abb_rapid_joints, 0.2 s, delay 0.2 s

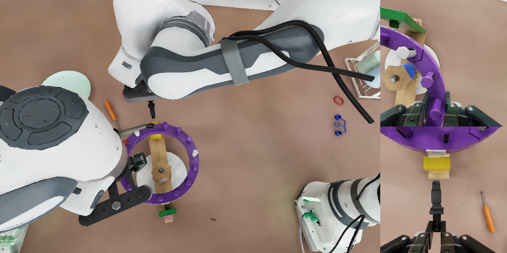R joints 37 31 28 -97 -17 126 -119, 329 65 160, 1 3 -100, -19 98 3, 16. L joints -22 -25 -58 -149 -28 132 101, 83 119 183, 0 0 -100, -36 93 0, 25. Camera -3 7 706, 38 -11 -92, -4 -99 10
T_ROB_R: MoveAbsJ [36.7,30.6,28.3,-97.2,-17.1,126.0,-119.1], vmax, fine, tool0;
T_ROB_R: g_MoveTo 15.6;
T_ROB_L: MoveAbsJ [-22.4,-24.8,-57.8,-148.9,-27.8,131.7,100.9], vmax, fine, tool0;
T_ROB_L: g_MoveTo 25.1;

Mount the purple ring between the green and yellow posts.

T_ROB_R: g_MoveTo 0.3;
T_ROB_L: MoveAbsJ [-22.1,-23.3,-59.2,-150.8,-28.9,136.1,101.2], vmax, fine, tool0;
T_ROB_L: g_MoveTo 0.6;
